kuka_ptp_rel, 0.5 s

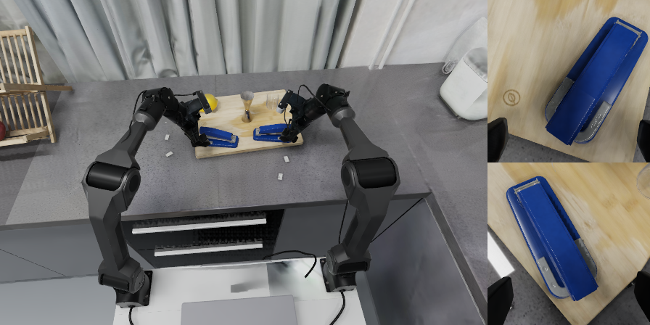R joints 2 103 -89 21 60 -63, 429 -202 79, 34 32 -89, 83 -55 12, 100. L joints -17 113 -103 -21 65 60, 436 94 74, 24 -37 -90, -93 -34 -11, 100. Camera -177 -13 781, 56 -3 -83, -7 -100 -1

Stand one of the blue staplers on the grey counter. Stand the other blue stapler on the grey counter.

R: PTP_REL {A1 0.12, A2 1.88, A3 -1.78, A4 0.13, A5 1.03, A6 -1.13}
L: PTP_REL {A1 0.26, A2 0.22, A3 -0.43, A4 -0.31, A5 0.32, A6 0.01}
